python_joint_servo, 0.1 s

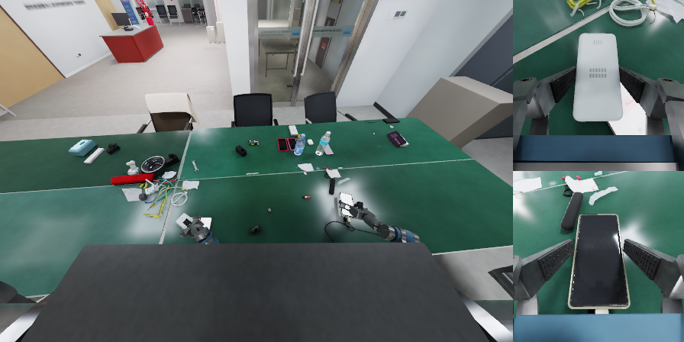R joints 84 -67 -76 -79 27 35 -4, 453 -577 44, 68 -18 -71, -27 -96 -1, 83. L joints -69 -94 131 -94 56 88 -102, 333 402 28, 35 53 -77, 84 -54 1, 68. Torso joints 164. Base. Camera 56 -2 892, 62 0 -79, -1 -100 0
right.servo_j([1.466, -1.172, -1.320, -1.375, 0.476, 0.606, -0.072])
right.gripper.move(0.083)
left.servo_j([-1.207, -1.646, 2.292, -1.645, 0.979, 1.541, -1.786])
left.gripper.move(0.068)
torso.move(0.164)
base.move(0.000, 0.000, 0.000)

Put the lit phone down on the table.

right.gripper.move(0.041)
left.servo_j([-1.201, -1.645, 2.302, -1.701, 0.978, 1.582, -1.745])
left.gripper.move(0.027)
